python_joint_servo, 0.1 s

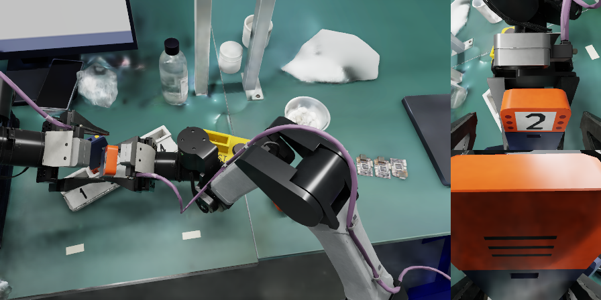R joints 41 135 63 71 -39 -22, 341 126 104, 18 98 -3, 92 -16 35, 53. L joints -8 95 65 -40 54 92, 321 128 171, 9 -83 -55, -92 15 -37, 78. Camera -1 -1 707, 49 -15 -86, -16 -98 8
right.servo_j([0.717, 2.365, 1.102, 1.233, -0.678, -0.379])
right.gripper.move(0.053)
left.servo_j([-0.137, 1.658, 1.126, -0.693, 0.947, 1.610])
left.gripper.move(0.078)

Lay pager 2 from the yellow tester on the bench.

right.gripper.move(0.011)
left.servo_j([-0.169, 1.680, 1.106, -0.648, 0.934, 1.571])
